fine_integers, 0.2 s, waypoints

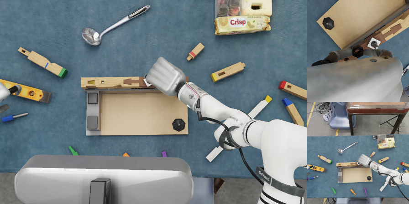R 430 -67 159, -3 2 -100, 57 82 0, 23, tips 4 98 116, -9 121 146, -17 78 93, -35 75 87, -51 83 81. L 373 368 213, -1 -28 -96, 75 -64 18, 37, tips -1 88 123, 19 121 151, 18 80 75, 34 84 73, 51 87 68. Camera 226 -42 1136, 15 0 -99, 0 -100 0
43033,-6737,15908,-9308,-29678,-218,2336,385,9847,11646,-947,12069,14608,-1732,7838,9300,-3455,7481,8735,-5128,8322,8137,37306,36808,21302,26311,11758,-1789,3741,-84,8756,12344,1910,12123,15090,1825,8049,7514,3377,8362,7348,5088,8655,6831

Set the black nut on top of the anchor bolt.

44701,-5504,17270,-6794,-30633,-83,0,375,9822,11701,-947,12079,14611,-1735,7837,9309,-3454,7481,8732,-5127,8321,8132,37309,36821,21302,26323,11745,-1805,4246,-102,8803,12261,1910,12108,15086,1827,8044,7519,3376,8364,7344,5084,8659,6823
